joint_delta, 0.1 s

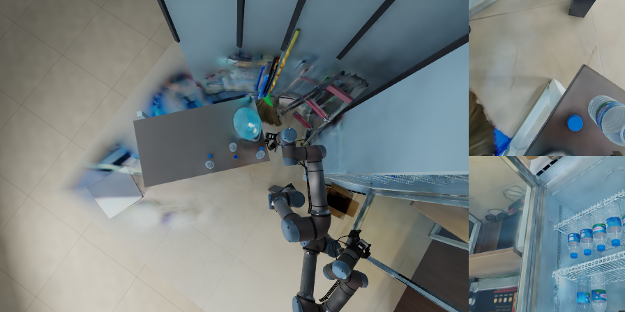R joints 128 -163 135 -113 -129 24, 151 -136 325, 86 -13 -49, 12 99 -5, 88. L joints 151 -103 99 -89 -89 -39, 81 639 250, 2 7 -100, -98 -17 -3, 87. Camera -272 614 1488, 6 9 -99, 82 -58 0

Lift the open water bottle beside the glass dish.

L628537478519487462501
